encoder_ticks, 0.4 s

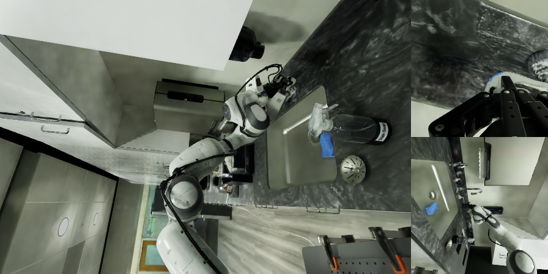R joints 4 45 -9 -96 6 174 -14, 807 -68 93, 54 -9 -84, -6 99 -14, 1. Camera 130 -600 555, 54 83 -14, 2 -18 -98
2089,2556,1947,953,2118,4033,1892,1

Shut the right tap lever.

2066,2583,1965,1000,2113,4033,1869,0
